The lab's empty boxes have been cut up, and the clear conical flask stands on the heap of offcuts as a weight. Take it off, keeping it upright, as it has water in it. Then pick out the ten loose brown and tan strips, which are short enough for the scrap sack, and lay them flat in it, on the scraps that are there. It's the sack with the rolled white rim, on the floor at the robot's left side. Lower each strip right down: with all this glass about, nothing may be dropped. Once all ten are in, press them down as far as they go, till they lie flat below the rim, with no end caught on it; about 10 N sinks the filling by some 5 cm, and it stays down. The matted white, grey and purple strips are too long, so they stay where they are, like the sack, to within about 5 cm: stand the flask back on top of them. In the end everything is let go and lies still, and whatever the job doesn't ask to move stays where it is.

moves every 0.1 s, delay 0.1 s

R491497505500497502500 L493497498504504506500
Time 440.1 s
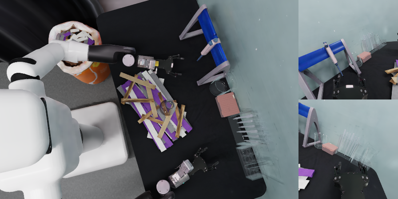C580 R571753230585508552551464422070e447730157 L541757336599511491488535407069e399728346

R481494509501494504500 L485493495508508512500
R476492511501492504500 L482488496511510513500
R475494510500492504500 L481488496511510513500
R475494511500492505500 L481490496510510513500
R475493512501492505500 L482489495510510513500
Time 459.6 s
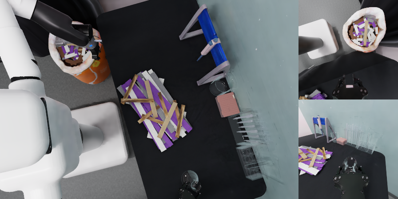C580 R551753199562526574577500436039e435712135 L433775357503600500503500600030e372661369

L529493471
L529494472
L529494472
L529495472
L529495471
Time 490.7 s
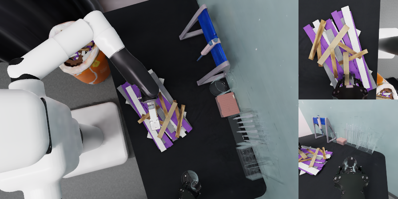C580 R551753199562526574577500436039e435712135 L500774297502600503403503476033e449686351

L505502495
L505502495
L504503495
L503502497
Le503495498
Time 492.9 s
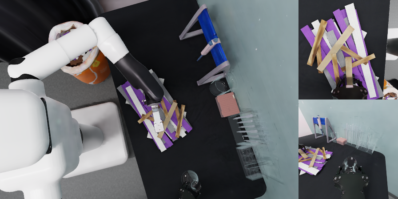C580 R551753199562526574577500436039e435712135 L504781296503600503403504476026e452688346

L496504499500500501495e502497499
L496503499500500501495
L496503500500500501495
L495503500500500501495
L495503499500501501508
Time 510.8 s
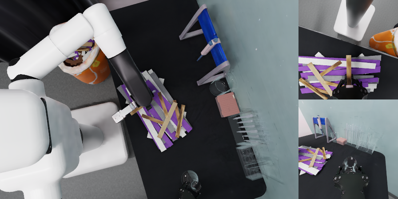C580 R551753199562526574577500436039e435712135 L493773293501600503442499581017e454666347

L475496527500505500500e478486522
L474497527500504501500e477488521
L474498528500504500500
L474499527499504500500
L473500527499504501500
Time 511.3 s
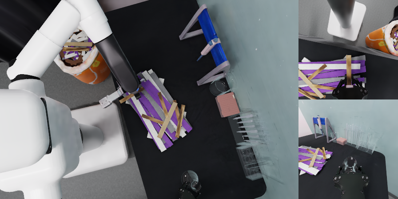C580 R551753199562526574577500436039e435712135 L481771307502600502449499586017e442661359

L474501527500504500500
L474501527500504500500e461510524
L473502526500504501500e457514523
L473503525499503501500
L473504525499504500500
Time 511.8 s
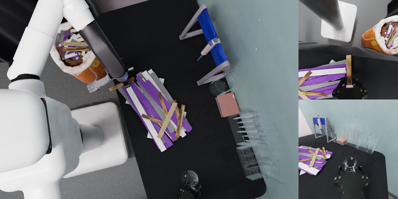C580 R551753199562526574577500436039e435712135 L468772321501600502457498590017e424663369

L473504526499504500500
L473504526499504501500e450514511
L474504526500503500500e448517508
L473505526499502500500
L472506525499503501500
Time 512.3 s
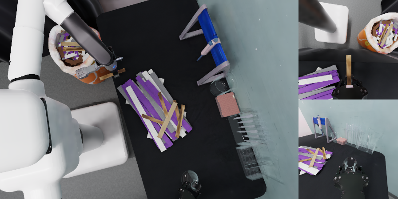C580 R551753199562526574577500436039e435712135 L455773334502600502465499594017e401668375

L473506526500504501500
L474506526500504500500
L475506526499503500500
L474507526499503500500
L474507527500503500500
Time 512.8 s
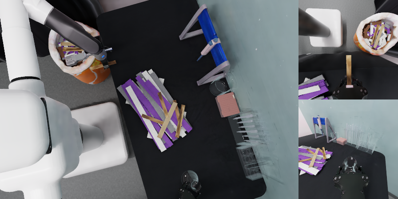C580 R551753199562526574577500436039e435712135 L442776347502600501474499596017e380671373

L473508526500503501500e472496490
L473509526500503501500e477493491
L471509527500503502500
L470510527500503502500
L473510528500503500500
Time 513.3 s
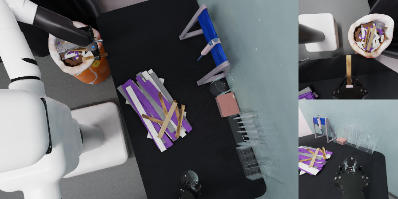C580 R551753199562526574577500436039e435712135 L430780360501600501481500598017e366670368

L473510527500503500500
L473511526500503501500e494487496
L474511526500504501500e500486499
L472512527500505502500
L472513527500504502500
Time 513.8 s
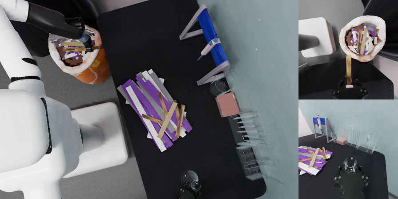C580 R551753199562526574577500436039e435712135 L418786373502600500490500599017e361666365

L473514527501503501500
L473514526500504501500
L473516524500504501500
L474517525500504501500
L474518523500504501500e516498508
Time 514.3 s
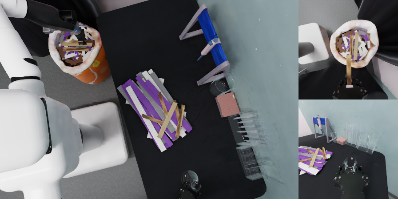C580 R551753199562526574577500436039e435712135 L406793385501600500497500600017e362664366

L475520524501503501500e519500510
L475522522
L475522522500502502500
L477524520
L479527519
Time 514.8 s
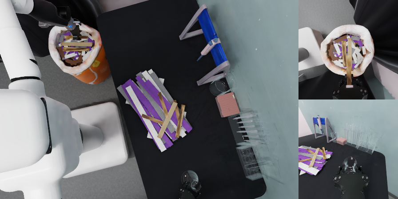C580 R551753199562526574577500436039e435712135 L395803397501600501501499600017e372666370

L480528517
L483531515
L485533511
L487531507
L488523504e508526497
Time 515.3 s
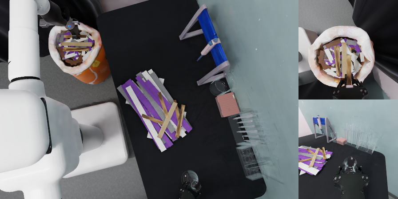C580 R551753199562526574577500436039e435712135 L389817404502600501500499600017e388677374

L491519501e499522496
L494517501
L495516499
L499513499
L499510499
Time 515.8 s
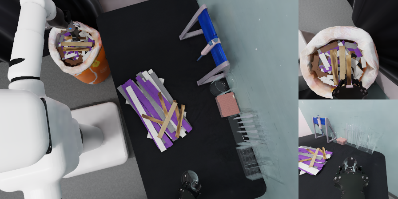C580 R551753199562526574577500436039e435712135 L386826405500600501501499600017e392688373

L500509499
L500508499
L500508499
L500508499
L500506499
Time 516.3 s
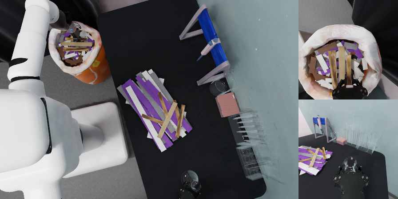C580 R551753199562526574577500436039e435712135 L386829406500600501502499600017e394692371

L500503499
hold
hold
hold
L501501499499500500514
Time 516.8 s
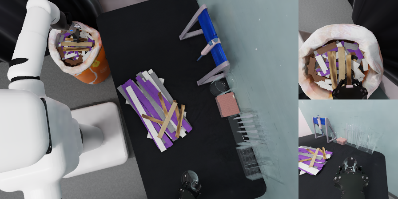C580 R551753199562526574577500436039e435712135 L386830405500600501502499600017e394694371

L501500500499500500508
hold
hold
hold
hold
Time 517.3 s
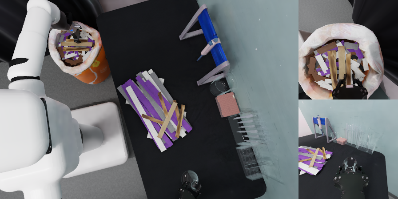C580 R551753199562526574577500436039e435712135 L386831405500600500502500600025e393692371

L503476499
L506452498
L517440496
L527443489501498497500
L540449481500490496500
L543453478500483497500
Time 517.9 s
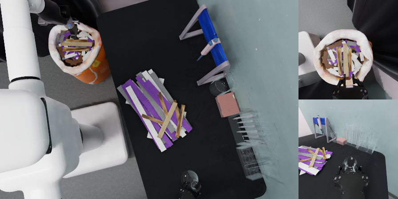C580 R551753199562526574577500436039e435712135 L390808401497600500500500600025e380671373

L547460473500481497500
L546464470499481497500
L540472471499485497500
L534479477500488498500e496493497
L529483478500489499500e500495500
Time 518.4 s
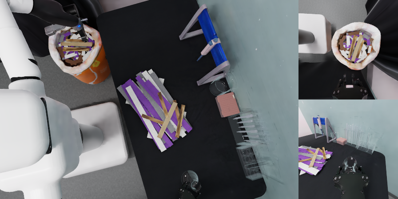C580 R551753199562526574577500436039e435712135 L410791389500600499468501595025e368662368

L526485477499490500500
L526486476499489499500
L529486478500489498500
L529487476500490499500
L529488475499490499500
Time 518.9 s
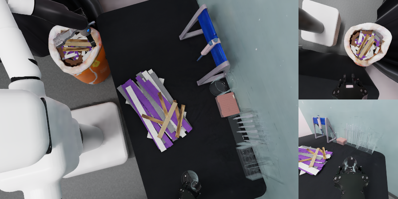C580 R551753199562526574577500436039e435712135 L422784378501600499449501586025e368662368

L531489475499490498500
L530490476500489499500
L530490475500489499500
L530490475500490499500
L530491475500490499500
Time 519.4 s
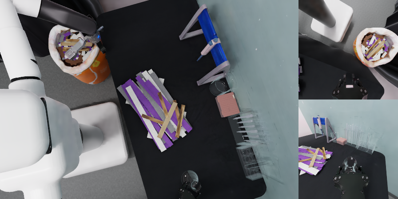C580 R551753199562526574577500436039e435712135 L436779366501600499432501573025e373665370

L530492474499490498500
L529492473499490498500
L529492474500489499500
L530492473500489499500
L530493473500490499500
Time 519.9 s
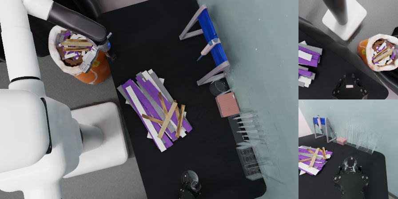C580 R551753199562526574577500436039e435712135 L449775354502600499418502557025e382670373

L529494473499490499500
L529494473499490499500
L529494474500490499500
L530494474500489499500
L529495473500489499500
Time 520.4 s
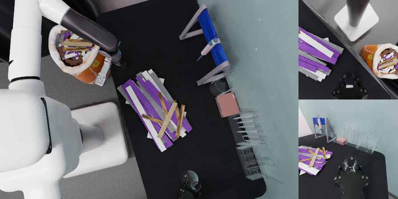C580 R551753199562526574577500436039e435712135 L463773341503600499408503539025e397676375

L529495473500489499500
L529496473500490499500
L529497473500490498500
L528497473500489499500
L528497473500489499500
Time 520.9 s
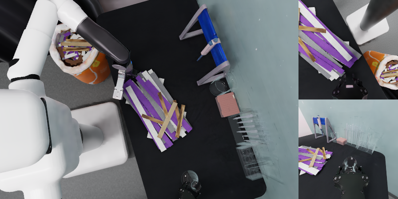C580 R551753199562526574577500436039e435712135 L476771328504600501402504519025e414681372

L530497473500489499500
L528498472499489499500
L529499472500489499500e538497483
L528500473500489499500e539494481
L529498476501490499500
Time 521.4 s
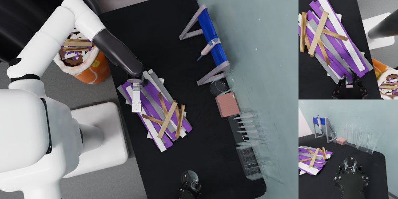C580 R551753199562526574577500436039e435712135 L490771314505600501400505497025e431685365

L529499475501489499500
L529501473500489499500
L527502472500489499500
L527504473500490500500e529500472
L526505473500493500500e528497471
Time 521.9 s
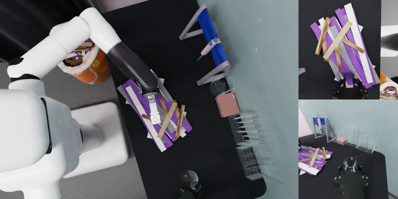C580 R551753199562526574577500436039e435712135 L503771302505600502403506477025e446687354

L526503480501495499500
L518502485501496499500
L514503487
L512505488
L511505489
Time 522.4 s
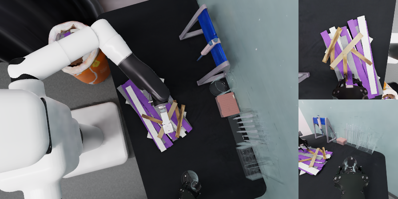C580 R551753199562526574577500436039e435712135 L513773293506600504405507470025e455687343

L509504492e509494488
L507503493e508493491
L508501497
L507501496
L506501495
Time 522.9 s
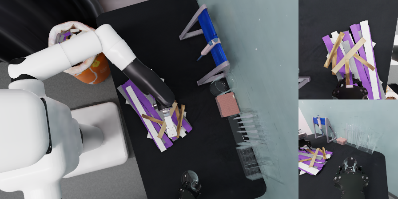C580 R551753199562526574577500436039e435712135 L517775289506600503405506470025e459686338

L506502495
L504501496
L502501499
hold
hold
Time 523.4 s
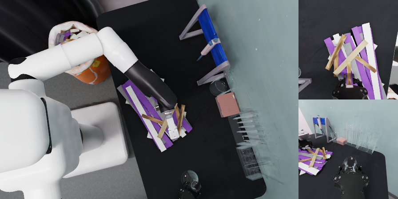C580 R551753199562526574577500436039e435712135 L519775288506600503405507470025e460687335

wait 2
L500503500
L500508500
L500511500
L500512500
L501509500
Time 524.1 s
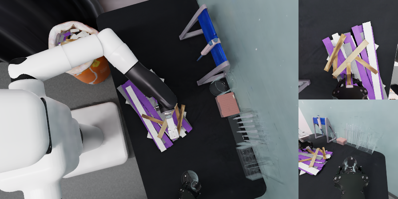C580 R551753199562526574577500436039e435712135 L519778288506600503405506470025e460688335

L501508500
L501507501
L500507501500500500495
L500505501500500500495
L500504500500500500495
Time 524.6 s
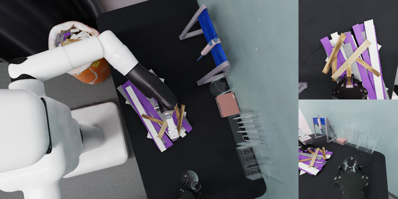C580 R551753199562526574577500436039e435712135 L519781288506600503405507470022e460690334

L499503500500500501495
L498503500500500501495
L498503500500500500495
L498503500500500500495
L497503500500500501495
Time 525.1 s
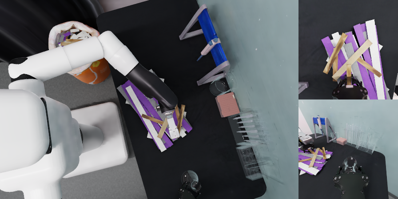C580 R551753199562526574577500436039e435712135 L520781288506600503405507470017e460690334

L497503500500500501508
L497503500
L497501500
L497500500
L497499500
L500500500
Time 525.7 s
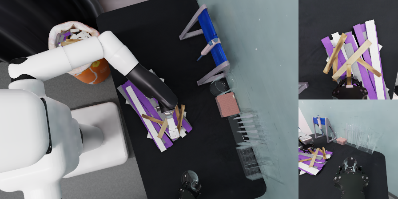C580 R551753199562526574577500436039e435712135 L520781288506600503405507470017e460690334

L500500500
hold
hold
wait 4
L488483510500501500500
L476466520500502500500
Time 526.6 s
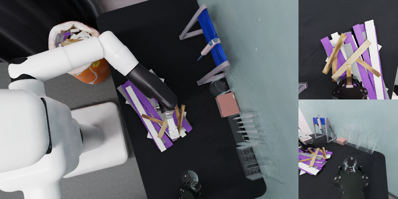C580 R551753199562526574577500436039e435712135 L518780288505600503405506470017e459689335

L474469527500506499500
L474482526500510499500
L473491525500512500500
L473492525500512500500
L473493525500512500500
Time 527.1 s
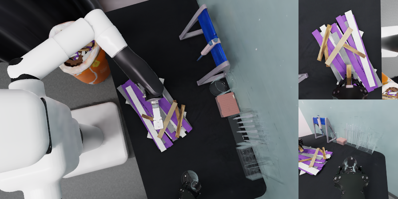C580 R551753199562526574577500436039e435712135 L505771299505600502401506484017e450681351

L473495525500512500500e476480525
L473496526500512500500e475480523
L473496527500512500500
L473497526500511500500
L472499525500511500500
